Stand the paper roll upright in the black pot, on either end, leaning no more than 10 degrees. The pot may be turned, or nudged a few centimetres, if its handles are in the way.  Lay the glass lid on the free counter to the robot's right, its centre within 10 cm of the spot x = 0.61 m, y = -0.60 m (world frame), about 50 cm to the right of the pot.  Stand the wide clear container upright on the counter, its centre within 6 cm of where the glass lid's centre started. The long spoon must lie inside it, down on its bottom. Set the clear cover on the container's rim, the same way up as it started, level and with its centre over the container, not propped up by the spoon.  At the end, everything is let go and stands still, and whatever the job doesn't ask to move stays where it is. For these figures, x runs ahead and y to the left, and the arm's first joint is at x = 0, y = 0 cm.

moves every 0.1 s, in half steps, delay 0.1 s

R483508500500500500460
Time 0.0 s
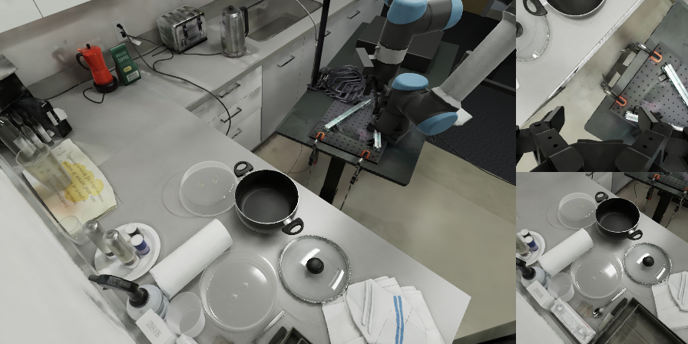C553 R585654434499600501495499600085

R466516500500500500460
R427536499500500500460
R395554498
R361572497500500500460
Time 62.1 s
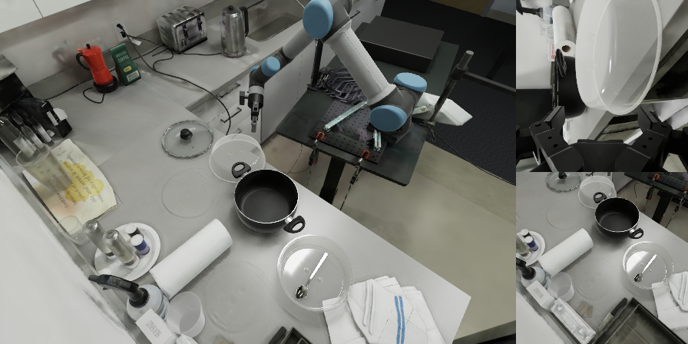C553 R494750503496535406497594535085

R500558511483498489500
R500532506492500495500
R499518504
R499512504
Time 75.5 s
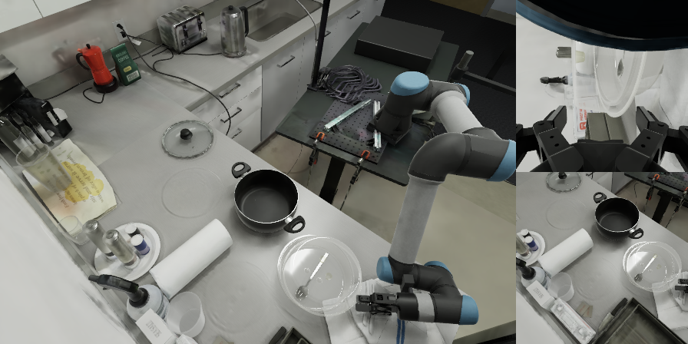C553 R571741309404523512523597497080

R517498483
R510498492
R507498495
R505498496
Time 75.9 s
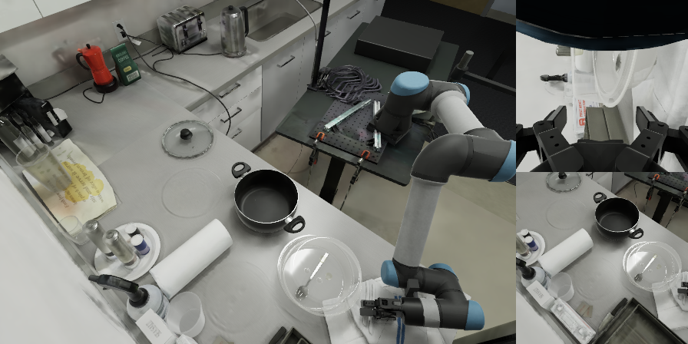C553 R573741307404523512523597497080

R503498497
hold
hold
hold
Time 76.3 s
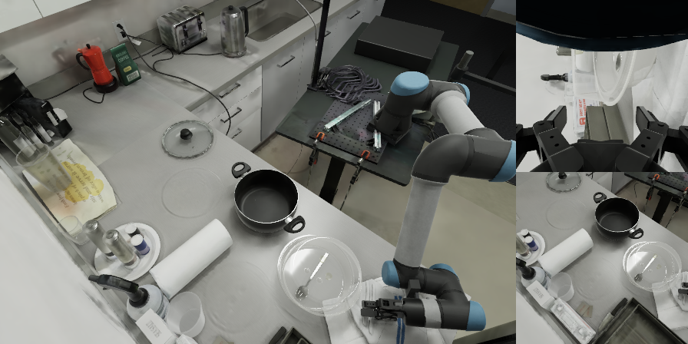C553 R574741307404523512523597497080

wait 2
R505484507
R509468514
R497456527
R484446538
R472454540
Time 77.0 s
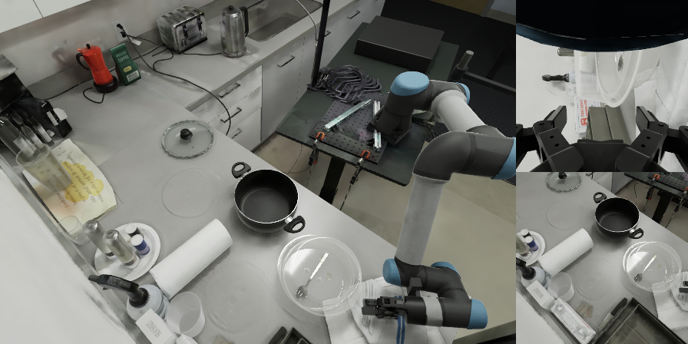C553 R574738309404523512523597498080

R462466541
R459478538
R460486536
R461490533
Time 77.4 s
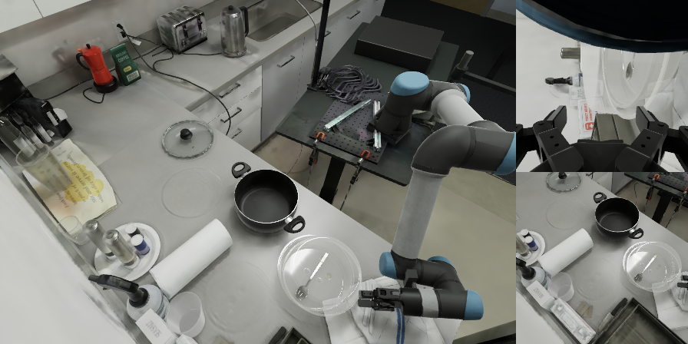C553 R570735314403523512523597498080

R463492533
R470492524
R480492516
R487492511
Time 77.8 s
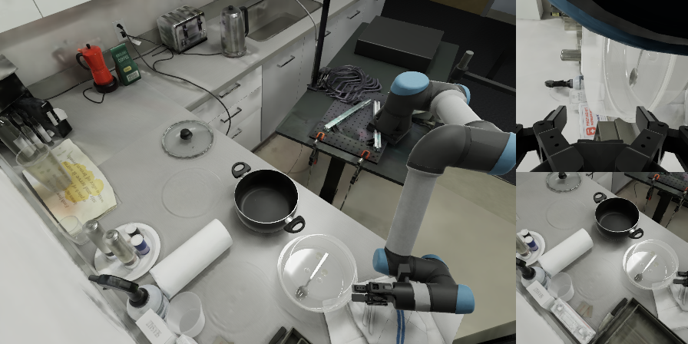C553 R566734317403523512523597498080

R492494507
R495494504
R496494501
R498494501
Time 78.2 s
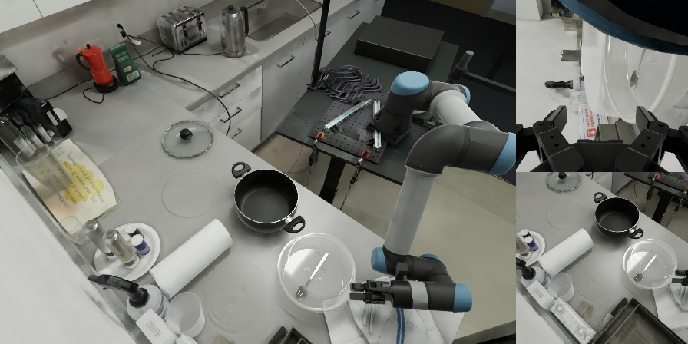C553 R565734317403523512523597498080

R498494501
hold
hold
hold
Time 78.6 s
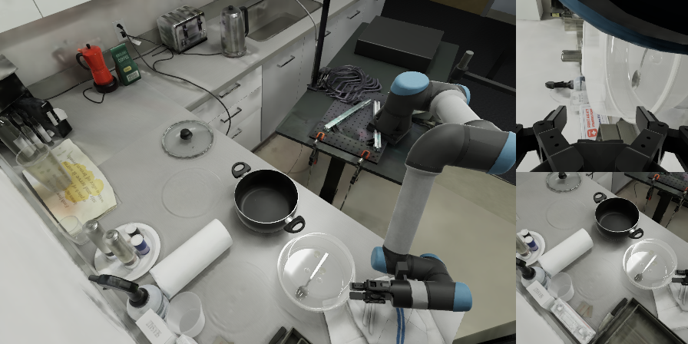C553 R565733318404523512523597497080

hold
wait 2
R512492487500500500505
R525482476500500500505
R525436476500500500505
